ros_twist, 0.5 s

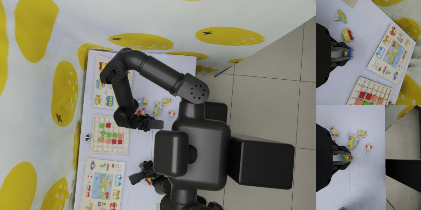R 153 -86 78, -40 -2 -91, -1 100 -2, 21. L 177 178 55, 32 20 -93, 50 -87 -2, 22. Camera 129 -119 1473, 0 -5 -100, -100 -10 0

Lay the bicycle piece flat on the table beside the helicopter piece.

right_twist: {linear: {x: -0.052, y: 0.044, z: 0.005}, angular: {x: 0.18, y: 0.15, z: -0.36}}
right_gripper: {position: 0.022}
left_twist: {linear: {x: 0.000, y: 0.000, z: 0.000}, angular: {x: 0.00, y: 0.00, z: 0.00}}
left_gripper: {position: 0.022}
